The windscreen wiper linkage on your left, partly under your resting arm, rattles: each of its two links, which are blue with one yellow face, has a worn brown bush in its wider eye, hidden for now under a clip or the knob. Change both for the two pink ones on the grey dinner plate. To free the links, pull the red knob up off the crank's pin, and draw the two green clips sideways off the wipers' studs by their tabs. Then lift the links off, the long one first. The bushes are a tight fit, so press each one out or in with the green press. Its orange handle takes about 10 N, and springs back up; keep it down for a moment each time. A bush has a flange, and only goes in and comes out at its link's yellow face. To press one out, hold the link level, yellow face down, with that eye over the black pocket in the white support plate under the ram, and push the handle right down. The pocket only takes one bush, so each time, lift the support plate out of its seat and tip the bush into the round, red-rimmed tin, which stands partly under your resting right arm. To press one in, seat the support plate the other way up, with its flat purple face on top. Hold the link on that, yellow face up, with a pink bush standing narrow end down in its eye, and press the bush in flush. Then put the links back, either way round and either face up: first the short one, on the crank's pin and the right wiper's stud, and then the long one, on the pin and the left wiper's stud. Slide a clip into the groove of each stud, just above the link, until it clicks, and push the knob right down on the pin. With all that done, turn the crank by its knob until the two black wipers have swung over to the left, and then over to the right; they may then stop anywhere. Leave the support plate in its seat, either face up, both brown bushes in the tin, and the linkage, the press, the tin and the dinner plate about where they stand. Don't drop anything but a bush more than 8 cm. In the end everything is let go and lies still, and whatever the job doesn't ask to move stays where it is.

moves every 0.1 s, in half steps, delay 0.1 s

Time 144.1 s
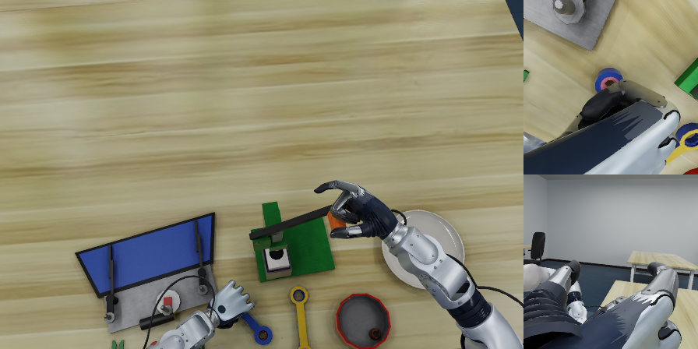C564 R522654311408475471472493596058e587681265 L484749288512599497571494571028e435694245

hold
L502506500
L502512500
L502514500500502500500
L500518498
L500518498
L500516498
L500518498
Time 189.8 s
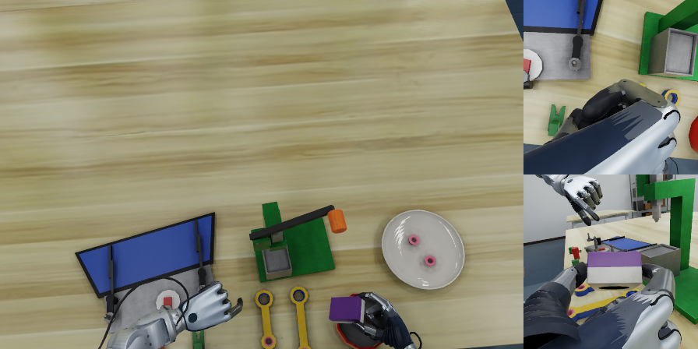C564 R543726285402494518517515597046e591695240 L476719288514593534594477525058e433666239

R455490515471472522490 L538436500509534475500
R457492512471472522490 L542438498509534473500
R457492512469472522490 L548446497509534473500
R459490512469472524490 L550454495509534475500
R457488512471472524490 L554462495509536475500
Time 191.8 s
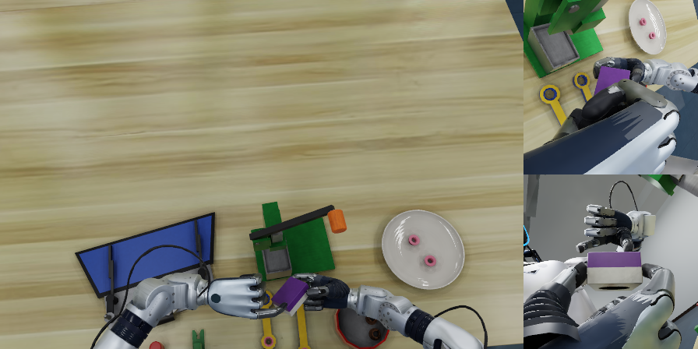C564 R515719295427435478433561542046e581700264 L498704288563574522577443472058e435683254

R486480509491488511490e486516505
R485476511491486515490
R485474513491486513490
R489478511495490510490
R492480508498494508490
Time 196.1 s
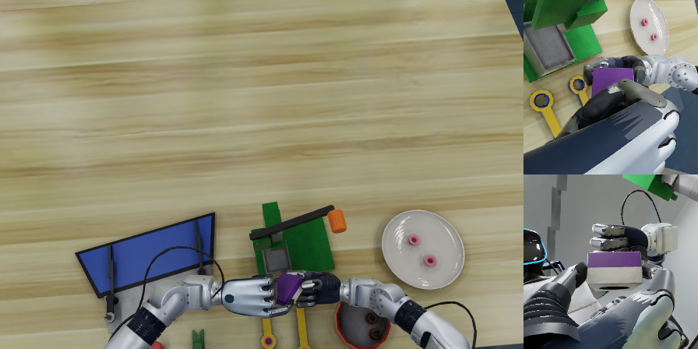C564 R512716296436427477424558529046e577704266 L503711290564573523576442473045e438689257

L502498498500500498460
L502498500500500500460
hold
hold
hold
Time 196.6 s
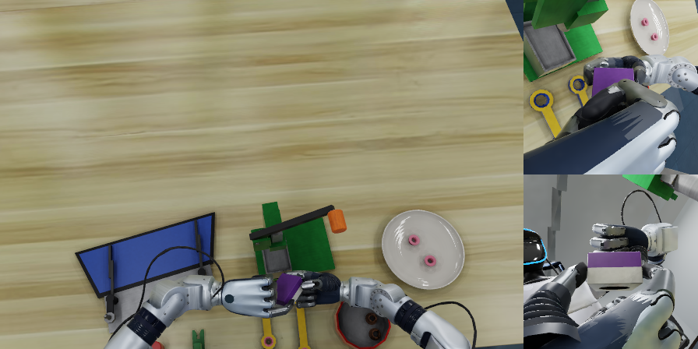C564 R512716296436427477424558528046e577704266 L503711290564573523577442473045e438689257

hold
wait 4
R500500500500500500520
R500500500500500500520
R500500502500500498517
hold
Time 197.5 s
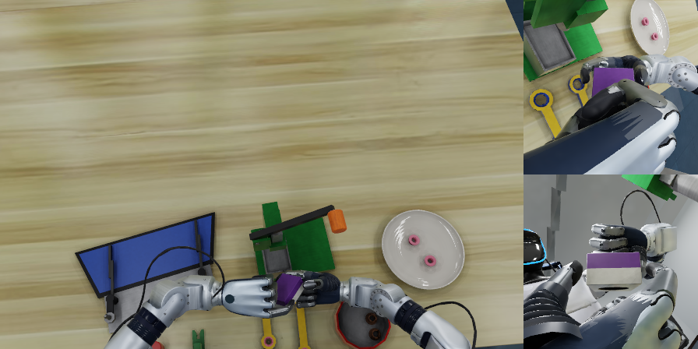C564 R511716296436427477424558528056e577704266 L504711289564574522577442473045e438689257

hold
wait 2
R516516505
R533534510
R539544512506500492500 L488488497504498502490
R535542508511498485500 L478476493506496506490
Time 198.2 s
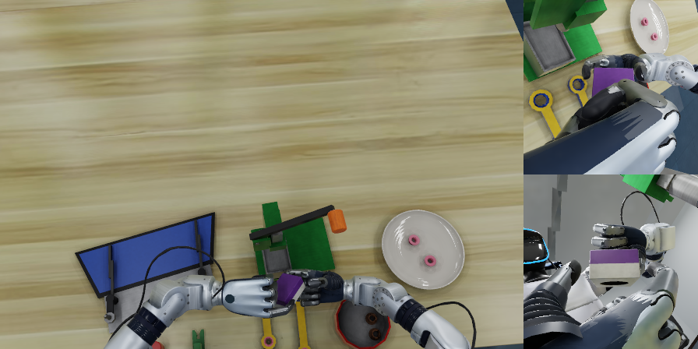C564 R515719298435427477424558529058e577704266 L504711289564574523577442473045e437689256

R530532504519496473500 L482482497517490515490
R530524502524494467500 L494496504523486521490
R532520502528494462500 L507518512529482524490
R530518500528492462500 L509532520532480526490
R536518502528494460500 L509544524532478528490
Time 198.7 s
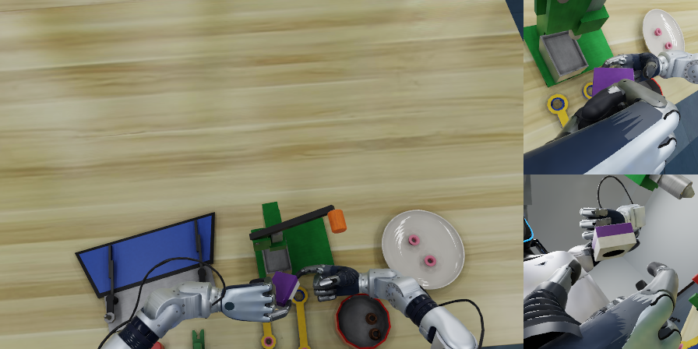C564 R522724299422449464438569537058e580699267 L502711290550577540587458473045e435686253

R540520502528494460500 L509548524532476526490
R544520502528494460500 L505552520530474526490
R546522501528492460500 L499550516530474526490
R550520503526492461500 L495542512526472527490
R550520505526492461500 L494536508520470527490
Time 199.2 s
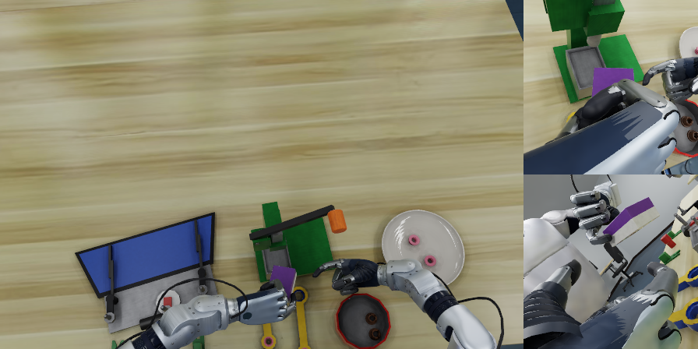C564 R531727300414478454455575548058e583693266 L503720294528575561596479482045e436691252

R553518509528492460500 L501530510513466525490
R555518511528492460500 L505528514507462524490
R557516513528492458500 L510534528509460518490
R559516513526494459500 L510538539513460513490
R559514513526492459500e511484487 L501530554513470511490
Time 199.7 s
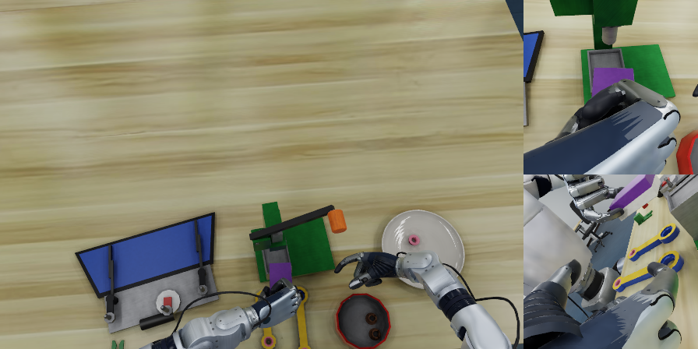C564 R542730302416512448473574561058e586687265 L505727297500572570600494507045e440699253

R559514513526492461500 L491522561511480511490
R561510519530492460500 L484514565506490508490
R563510519528492458500 L486510565504496504490
R561508521530492458500 L486506543
R563510519528492458500 L493502520
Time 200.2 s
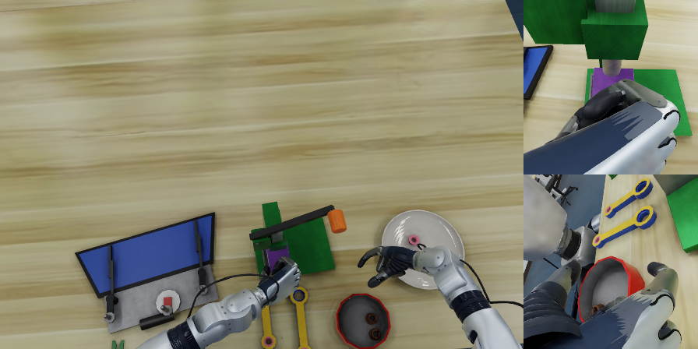C564 R555732306429548449490566575058e588683262 L504730311488567573598498518045e445703258

R565512516528492458500 L496500504
R563510519526492459500 Le496488508
R565510518526490459500 Le497486510
R565510518526490459500
R567510518528490458500 L498504498
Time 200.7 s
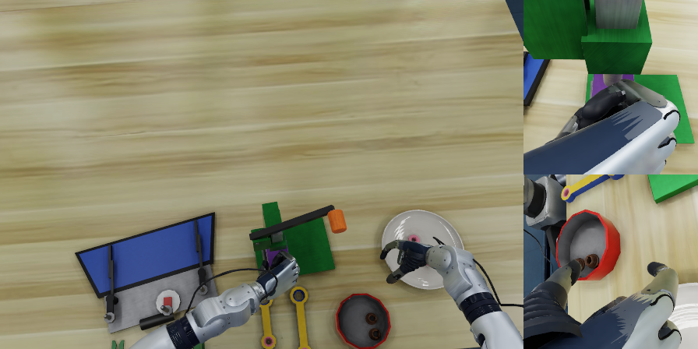C564 R566734309448572455501553585058e589680261 L504730312488567573598498518045e445701260

R567508520528492458500
R565508520528490458500
R565510518526490459500
R565512518526490459500 Le497486510
R565514516526490457500 Le497486510
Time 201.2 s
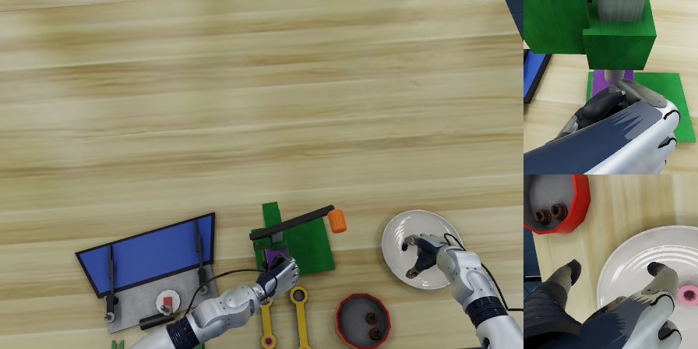C564 R578736313474591469506534594058e590678259 L503731311488567573598498518045e445701260

R563516515526488457500
R563518513526488457500 L502504498
R559520511524488459500
R553520509522490461500
R538516508516492471500
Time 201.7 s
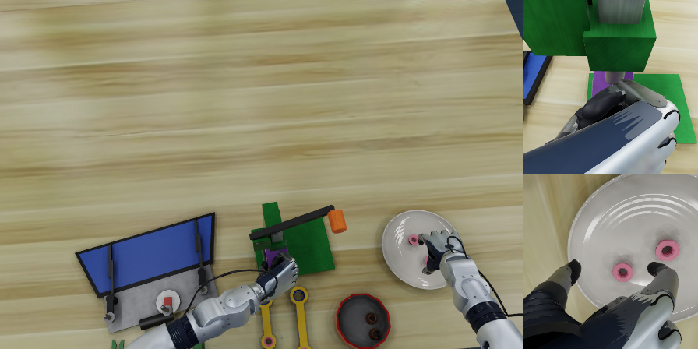C564 R588740316503599486504514599058e590679258 L503731311488567573598498518045e444700261

R528518504515492473500
R526518505515492475500
R526518503513492475500 Le498488508
R520514503511494479500 Le499486510
R516514501511494479500
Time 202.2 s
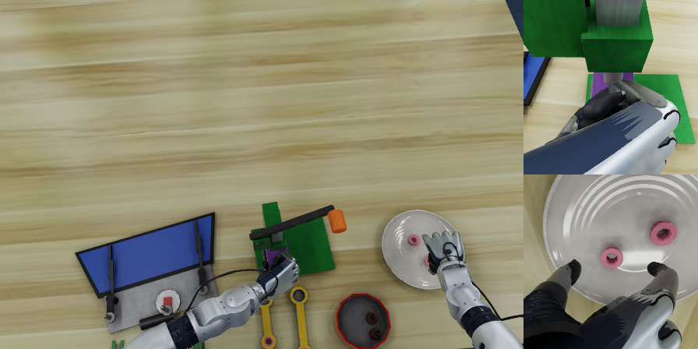C564 R593744318521598498498502600058e590682259 L504730312488566574598498518045e444699261

R514516499513492477500 L498504498
R512518497515490475500
R512512497513492477500
R512506497507496486500
R510500499504498492500
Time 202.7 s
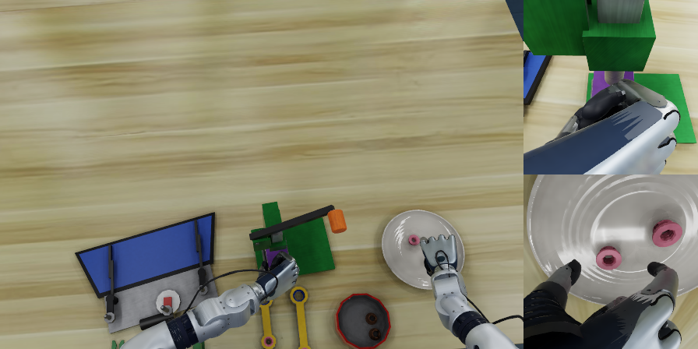C564 R593747318532594507493494600058e590685259 L503731311488567573598498518045e444698262

R510502497
R510502497
R508502498
R506502498
R506502498
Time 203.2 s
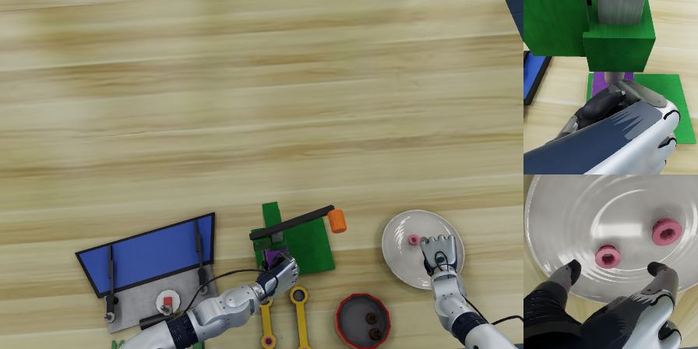C564 R594747318534594509492494599058e590685259 L503731312488567573598498518045e444698262

R504502498
hold
hold
hold
R498506500500500500476 L500504500
R496514500500500500476 L500510500
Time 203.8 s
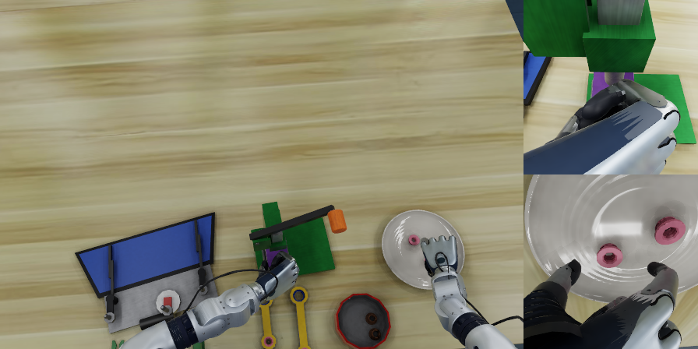C564 R594747317534594509492494599050e589685259 L503731312488567573598498518045e444698262

R498518500500500500488 L500514500500498500490
R500518502 L500516498
R502512502 L502510498
R502512500 L500510498
R502512498 L504510498
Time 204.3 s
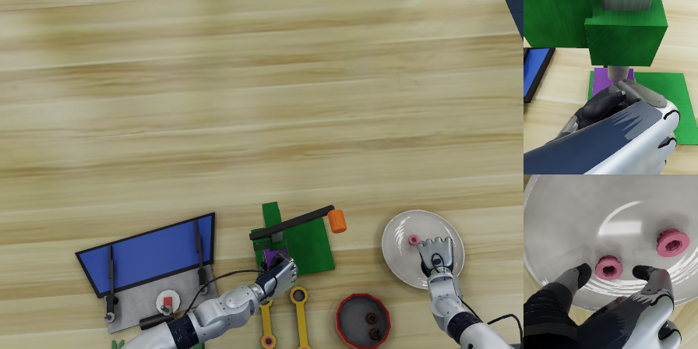C564 R593750317534593509492494599037e589688260 L503733312487567573598498520045e444699262

R500512500 L502512498
R500508500 L504512498e502494506
L502514496e500494506
L502512496
L498510496
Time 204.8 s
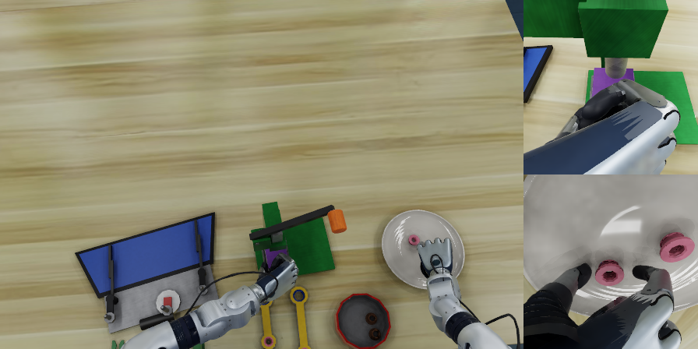C564 R594752317535593509492494599037e588689260 L503734312487566574598498519045e445698262

L500506498
L500504498
L500504498
L500504498
L500504498
L500504498
L500504498
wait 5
R500500500498500500464 L500502498500500500521
R500500500498500500464 L500502498500500500521
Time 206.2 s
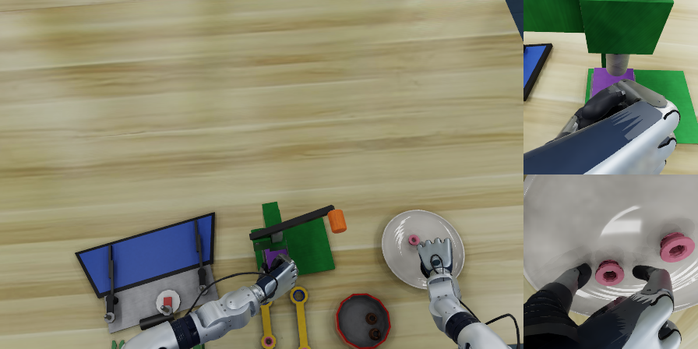C564 R593752317534593509492494599030e588689260 L503735312487566574598497519045e445698262

R502498502500500498479 L500502498500500500518
R502498502500500498479 L500496502502500498505
R502498500500500500479 L502494502
L502494502
L500494504
L500496502
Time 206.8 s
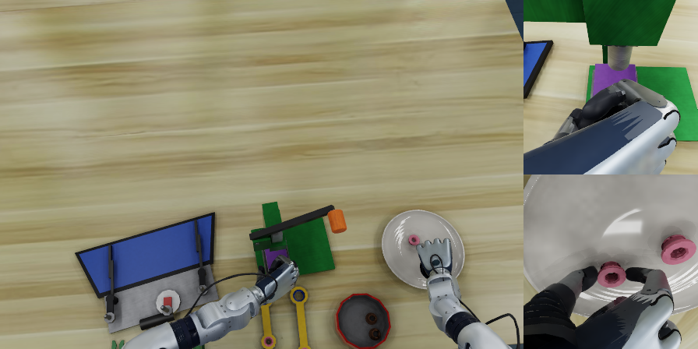C564 R593752317534594508491494599024e588689260 L503736311487567573598498519058e445699262

L500496502
R502488500 L501486490
R502480502 L505476476
R498474502 L506466462494502498500
R494474504 L508466458488504497500
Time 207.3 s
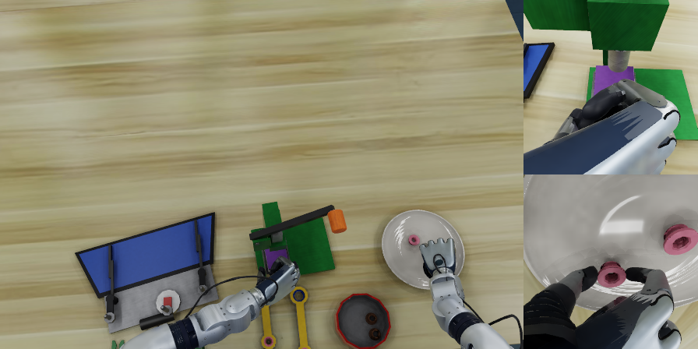C564 R595751317535593507492495600024e589687259 L503733309487566574598497519058e443697261

R494478502504504498490 L484476457477504489500
R494482502506506496490 L462482458469504482500
R492484502506508496490 L436494465469500482500
R490484503506508496490 L432498470473498481500
R490484503504506496490 L433504476477496485500
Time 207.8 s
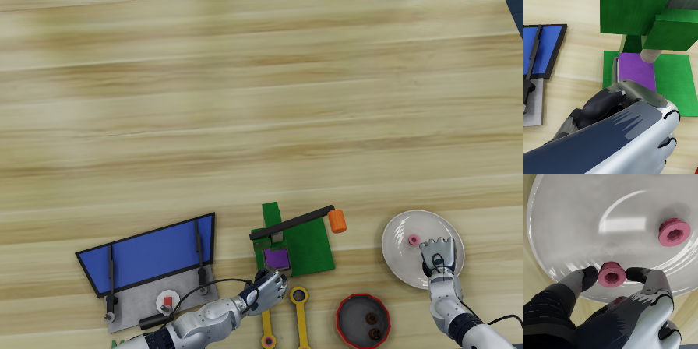C564 R594747316537593506496494600024e589686259 L493729301494579560598492520059e436687253

R488484505504504498490 L433500476479492487500
R484484505 L430498474479490489500
R484486505504502500490 L428500474480488493500
R478484505504502500490 L432496468480486493500
R472482508502502502490 L432496460476484495500
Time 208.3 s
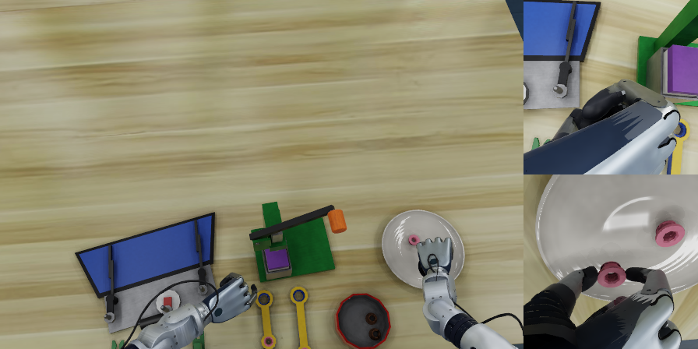C564 R591745316538592506500494600024e589685259 L478728295496587549595489528059e433675244

R468482508 L436494457476484497500
R448480507500498508490 L453486453474484495500
R428476506499496512490 L463482444472484494500
R422476508499496514490 L471482446472484494500
R418480507499492516490 L486492463480490495500
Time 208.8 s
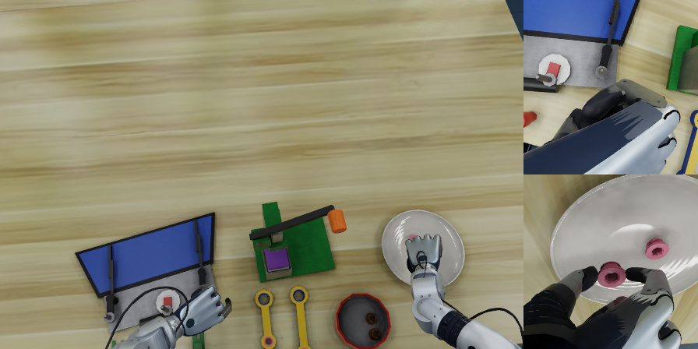C564 R581742317533594504500496600024e589685261 L467723285493594534592493539059e434663237

R416486505497490516490 L495502480488494497500
R408486503497488518490 L495506490494496498500
R432488504499490512490 L492506494494494500500
R436502500501492512490 L492506494494494500500
R430514500501490512490 L492506494494494500500
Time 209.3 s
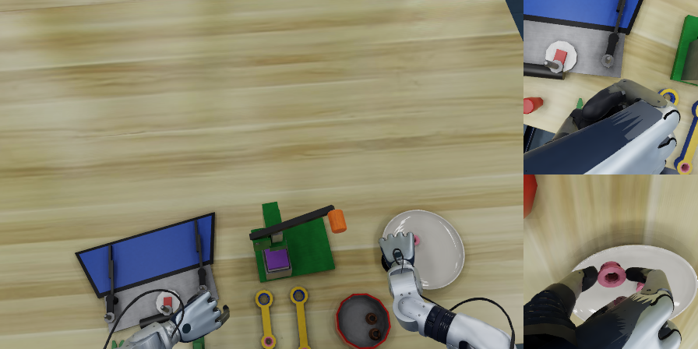C564 R567741316524597501495500600024e586686264 L468723284494595531591493540059e436660235

R416524497499488514490 L492504496
R444516497498492508490 L494504496
R445514491496488506490 L496502498
R437514485494482504490
R427512484494478506490
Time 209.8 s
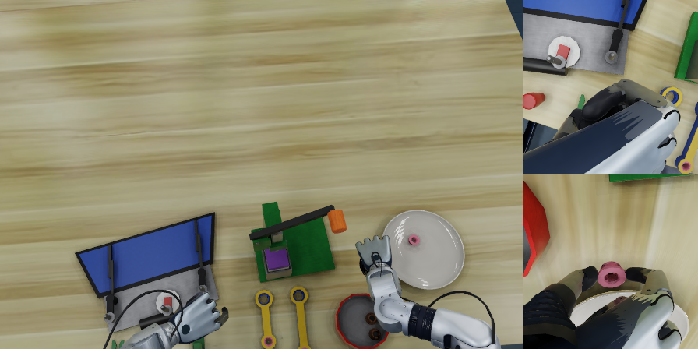C564 R554745315517599499488503599024e583691268 L467724283494596528591494542059e436659235

R432496474494470502490e488508509
R440480465494462496490e498492506
R430478460500452494490
R423486454504452494490
R440494465506466498490
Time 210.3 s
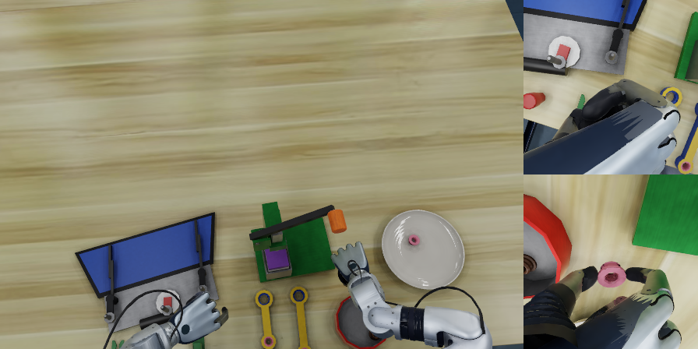C564 R541744308519598498465508593024e580691271 L467723283494596528591494542059e436659235

R440488465508468498490
R438482463512466497490
R438482463510468499490
R438482463510468501490
R430480464512464501490
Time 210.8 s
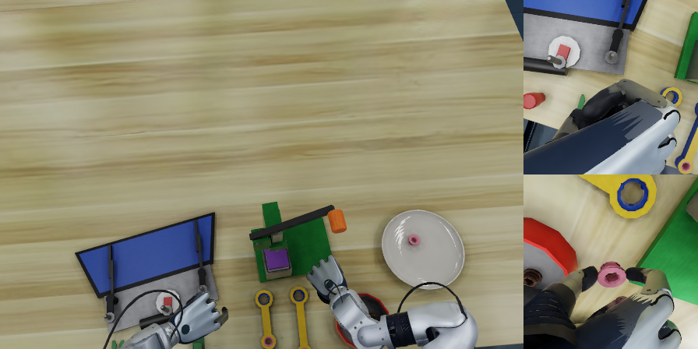C564 R529743301522597508445506583024e575693276 L467723283494596528591494542059e436659235

R434482470512466501490
R432490474510466501490
R425496478510464503490
R431496484510468503490e465518512
R435502486510468503490e466520508
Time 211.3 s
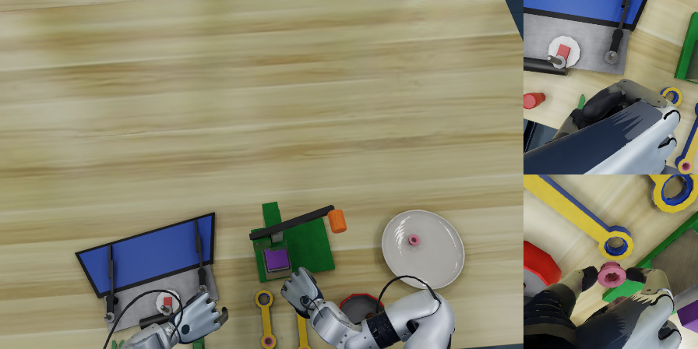C564 R514741295519596521424500565024e566695280 L467723283494596528591494542059e436659235

R429504488510466503490
R439500489508474506490
R447502491506476504490
R451504491506476504490
R455504490504478504490
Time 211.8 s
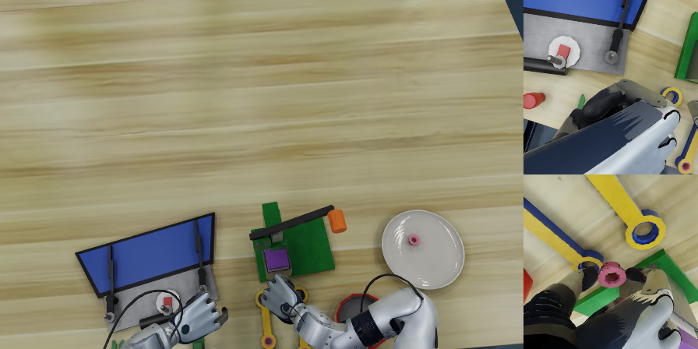C564 R505743294515595528415498552024e561697282 L467723283494596528591494542059e436659235

R464506496506478504490
R468508496506478504490
R466510496504478504490
R474506493502484504490
R482506497502486502490
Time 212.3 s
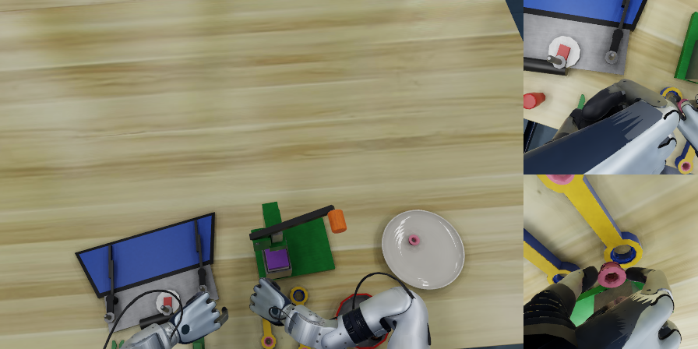C564 R499747293510594533408496540024e558698282 L467723283494596528591494542059e436659235

R486504501502486504490
R486508501502486504490
R486508503502486504490
R488508503502488504490
R488508499500488502490
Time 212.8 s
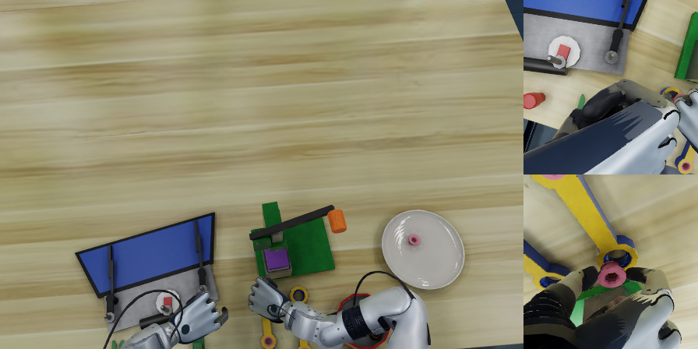C564 R498749295508593535406495533024e557698282 L467723283494596528591494542059e436659235

R490502497500492502490
R490498495
R488494493500496504490
R488494493
R488494493500496504490
R488494493500496504490
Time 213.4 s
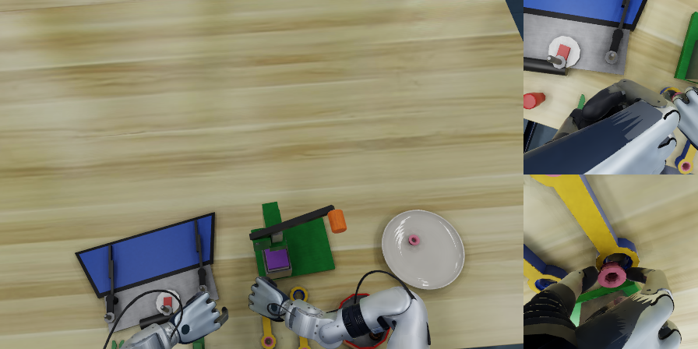C564 R497751295507593535405496530024e557698282 L467723283494596528591494542059e436659235

R490494495
R494494496
R496496498
R496496500
hold
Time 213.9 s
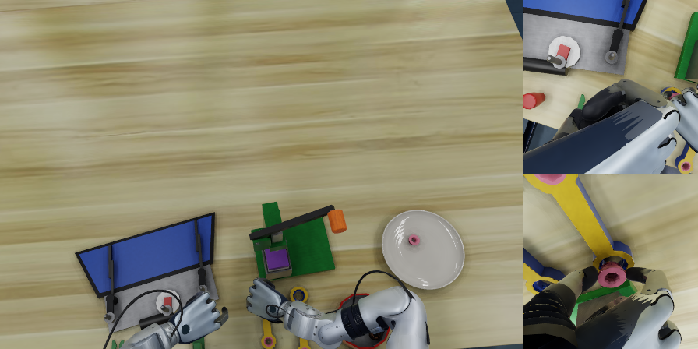C564 R497750295506594535404495529024e557698282 L467723283494596528591494542059e436659235

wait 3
R500502500
R500506500502500502490
R500508502
R502512500
R504514498
R504514498
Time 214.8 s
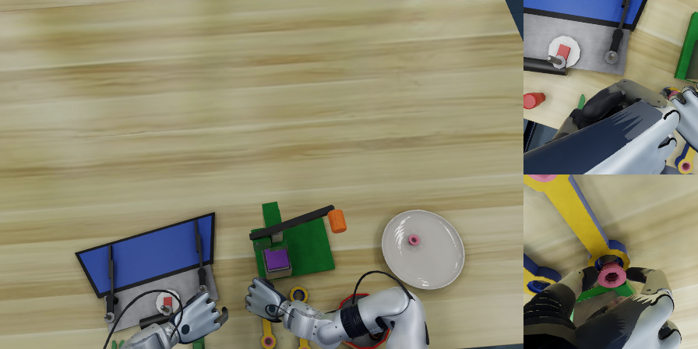C564 R496750295504593536405493529024e557699282 L467723283494596528591494542059e436659235

R502510498
R504508498
R504508496
R504508496
R504506496
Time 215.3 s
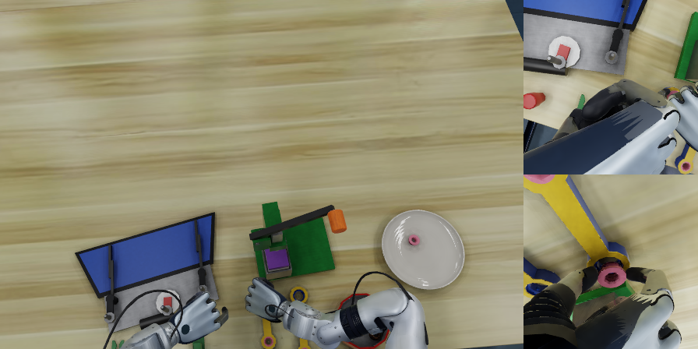C564 R496751295504593536405493529024e556699282 L467723283494596528591494542059e436659235

R502504498
R502504498
R502504498
R502502498500500498515
R502502498498500498515
R502502498498500498513
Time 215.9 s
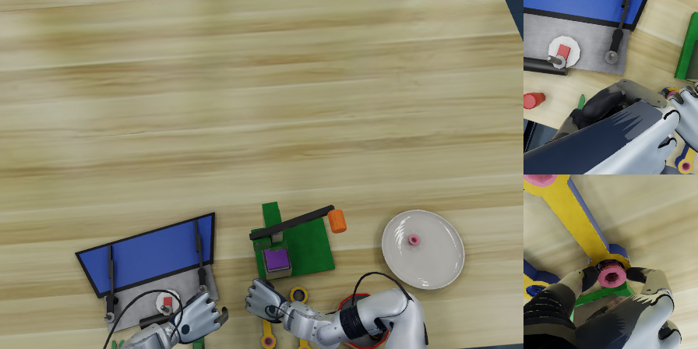C564 R496751295503593537405492529027e556700282 L467723283494596528591494542059e436659235

R504504498
R504504500
R504504500
R504504500
R504492500
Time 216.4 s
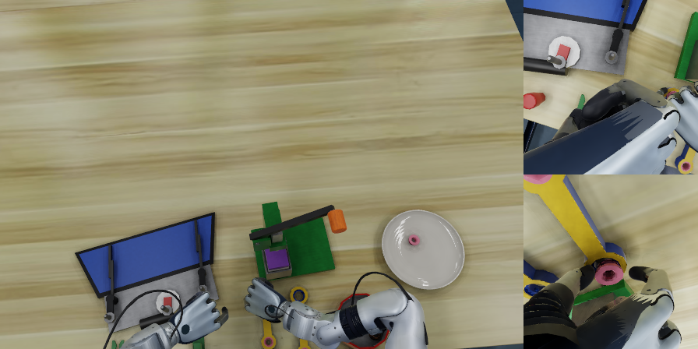C564 R495751295503593537405492529031e556699282 L467723283494596528591494542059e436659235

R504480500
R500468496502502498500
R492456496506504500500
R508446498512512491500
R530442496515518481500
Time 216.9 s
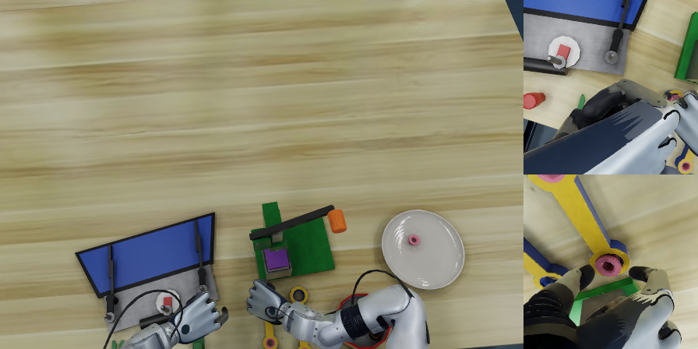C564 R497748294511593535405499531031e557697283 L467723283494596528591494542059e436659235

R554456501515520477500
R569470508513520481500
R573482514509520483500
R569486520509518487500
R568490526509518487500
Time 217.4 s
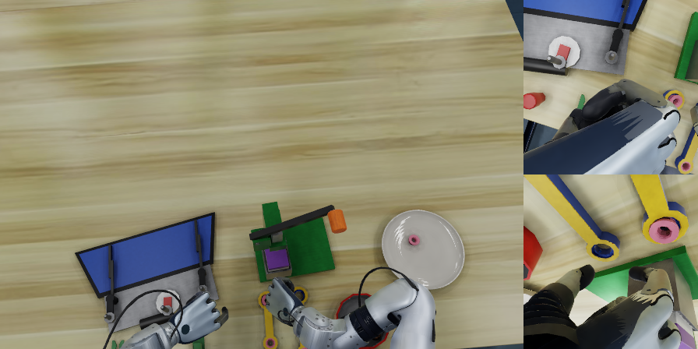C564 R512742294533586538412514545031e560691284 L467723283494596528591494542059e436659235

R570492532511518487500
R564494541511518489500e539488486
R561496549514518491500e537490486
R557498557514520491500
R550496565514518493500
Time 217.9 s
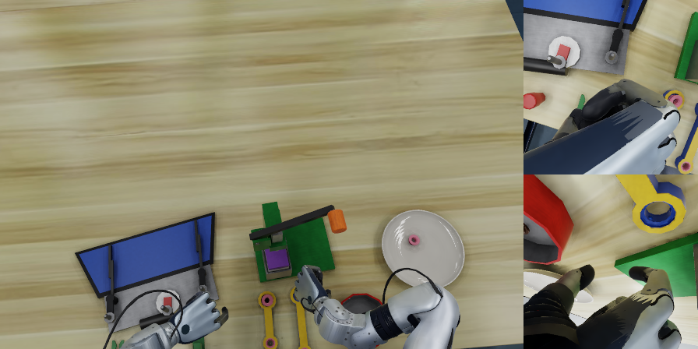C564 R528743301550579536422522559031e568688282 L467723283494596528591494542059e436659235

R550496569512520495500
R548494575514520497500
R550492575516520499500
R550490577516520501500
R554488575516520501500
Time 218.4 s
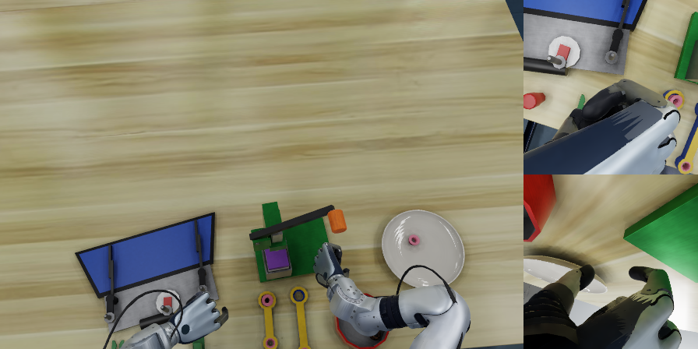C564 R540744314559573533433522571031e571686280 L467723283494596528591494542059e436659235

R558488569516522505500
R564486565516522507500
R568484562517522509500
R571480556517522511500
R577478548517524515500
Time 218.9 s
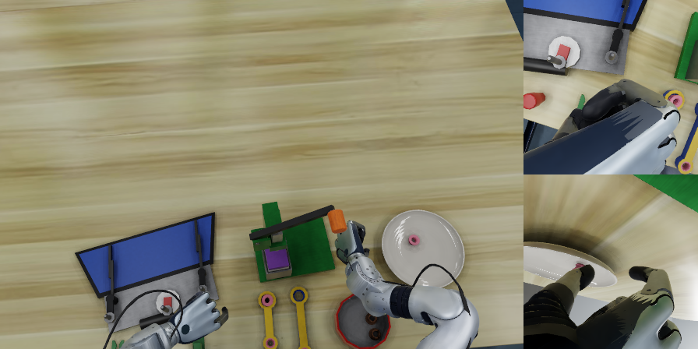C564 R553744326563572529444516582031e575686278 L467723283494596528591494542059e436659235

R576476542517524517500
R578478532517526519500
R581480524515526521500
R571480516513524519500
R565484512511524521500
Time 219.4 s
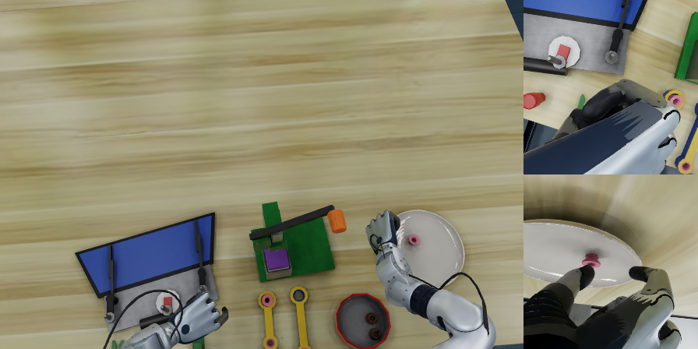C564 R572742330558579521461504592031e580685273 L467723283494596528591494542059e436659235

R559488509511522521500e521504473
R556488507511522519500e519506475
R545488512511520519500
R533490514511518519500
R533496510509518518500
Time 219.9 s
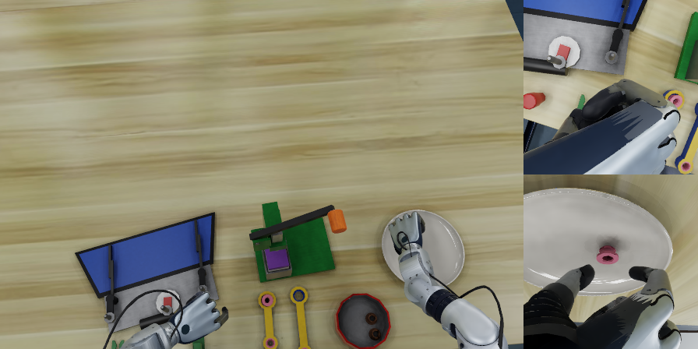C564 R581744329548587514475498597031e584686269 L467723283494596528591494542059e436659235

R531496508509516514500
R525492511508512508500
R519494511507512510500
R515496511507512512500
R511502511505514516500
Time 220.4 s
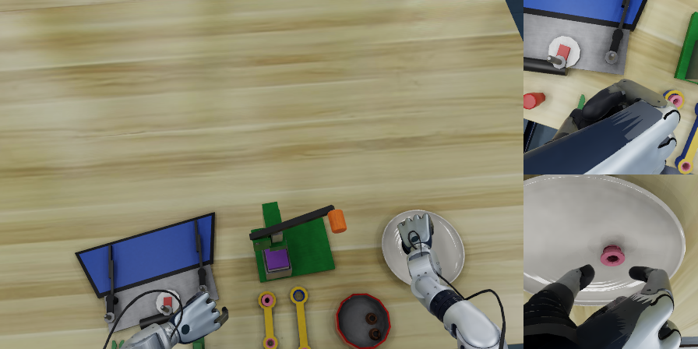C564 R584746329542590510483497598031e584687268 L467723283494596528591494542059e436659235

R511502511505514516500
R509498512507512512500
R509492512506508506500
R509488512508504502500
R509488512508502500500
